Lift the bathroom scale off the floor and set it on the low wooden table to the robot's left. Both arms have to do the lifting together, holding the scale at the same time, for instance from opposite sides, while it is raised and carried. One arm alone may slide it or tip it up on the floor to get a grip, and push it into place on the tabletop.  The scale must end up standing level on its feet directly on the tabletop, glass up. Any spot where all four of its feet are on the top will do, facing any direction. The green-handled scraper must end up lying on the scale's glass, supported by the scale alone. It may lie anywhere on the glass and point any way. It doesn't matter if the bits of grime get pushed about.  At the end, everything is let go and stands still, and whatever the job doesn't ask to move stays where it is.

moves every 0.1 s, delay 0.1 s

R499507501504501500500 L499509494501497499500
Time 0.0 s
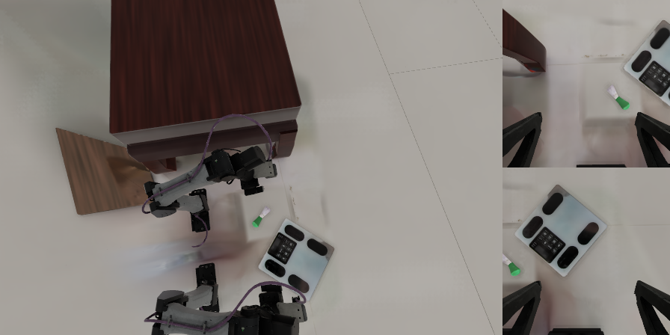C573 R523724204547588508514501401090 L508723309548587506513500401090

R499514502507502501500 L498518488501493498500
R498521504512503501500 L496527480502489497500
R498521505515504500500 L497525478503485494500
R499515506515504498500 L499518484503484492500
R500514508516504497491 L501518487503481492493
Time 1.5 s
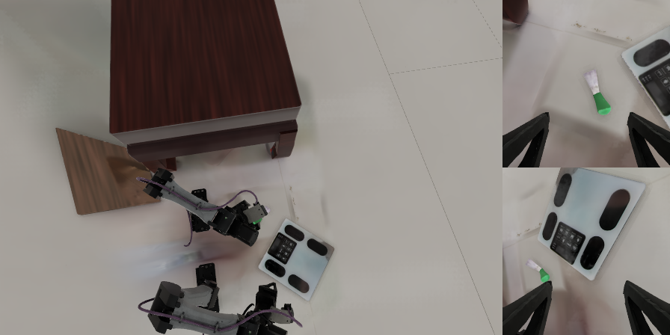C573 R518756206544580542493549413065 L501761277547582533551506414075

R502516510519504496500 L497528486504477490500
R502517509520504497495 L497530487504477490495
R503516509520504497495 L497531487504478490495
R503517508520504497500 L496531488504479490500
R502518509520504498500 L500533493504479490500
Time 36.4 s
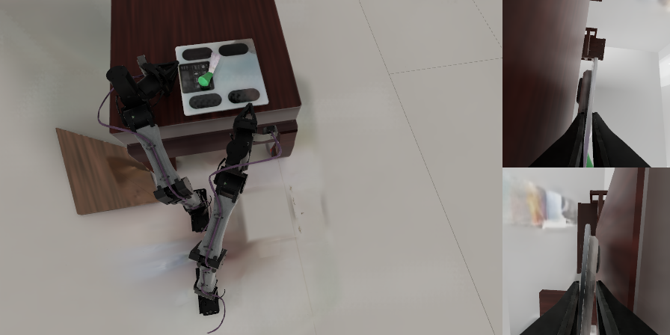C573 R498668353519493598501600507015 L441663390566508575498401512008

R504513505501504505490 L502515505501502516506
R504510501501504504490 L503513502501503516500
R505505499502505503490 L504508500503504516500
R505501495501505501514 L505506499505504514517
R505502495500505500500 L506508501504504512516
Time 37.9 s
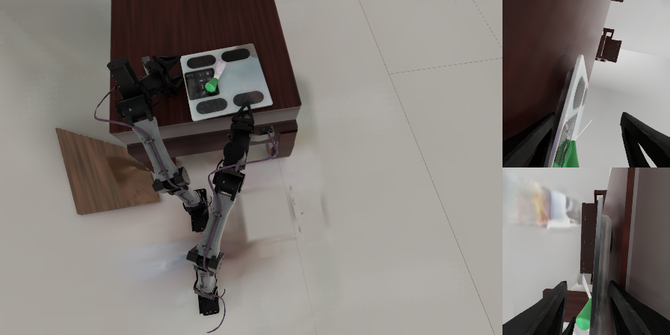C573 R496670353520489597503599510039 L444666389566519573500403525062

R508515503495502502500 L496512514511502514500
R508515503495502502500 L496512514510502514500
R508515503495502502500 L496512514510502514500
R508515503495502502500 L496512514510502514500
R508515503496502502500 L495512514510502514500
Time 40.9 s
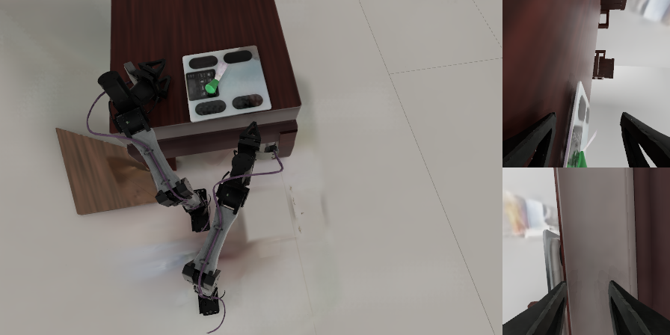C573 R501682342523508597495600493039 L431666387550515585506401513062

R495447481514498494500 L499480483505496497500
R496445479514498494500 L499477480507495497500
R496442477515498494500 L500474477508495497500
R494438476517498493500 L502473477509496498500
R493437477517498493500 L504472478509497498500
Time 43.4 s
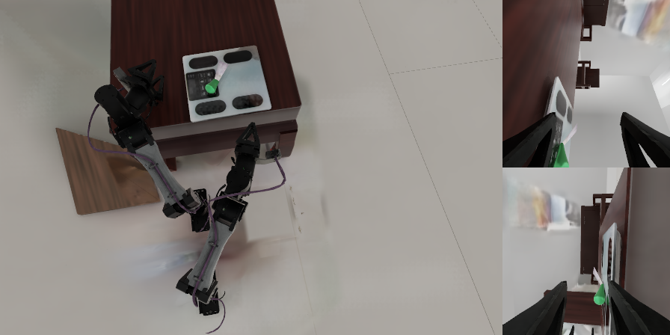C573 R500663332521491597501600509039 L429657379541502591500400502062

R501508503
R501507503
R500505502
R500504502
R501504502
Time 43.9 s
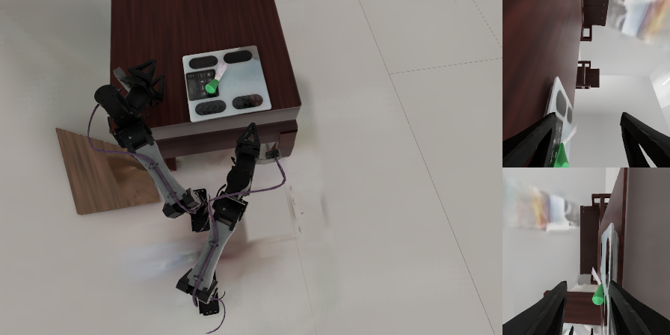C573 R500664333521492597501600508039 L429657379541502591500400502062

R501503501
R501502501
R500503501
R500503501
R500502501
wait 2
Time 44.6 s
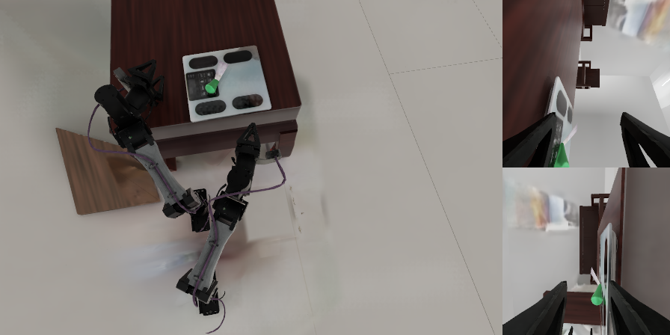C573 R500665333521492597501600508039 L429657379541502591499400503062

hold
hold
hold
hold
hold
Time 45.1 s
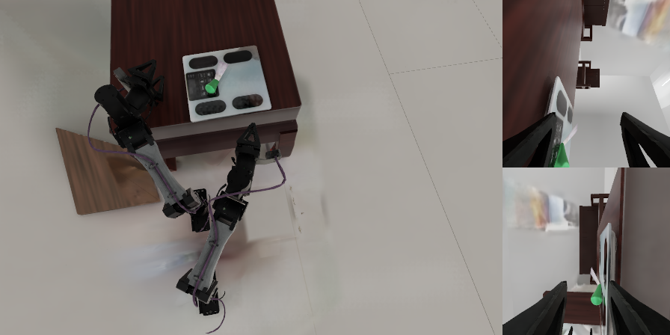C573 R500665333521493597500600507039 L429657379541502591499400503062

hold
hold
hold
hold
hold
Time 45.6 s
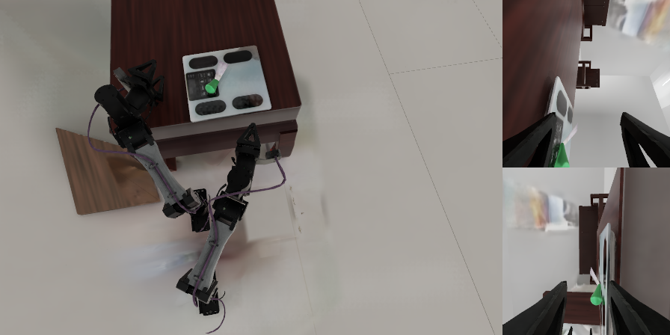C573 R500665333521493597500600507039 L429657379541502591500400503062

done
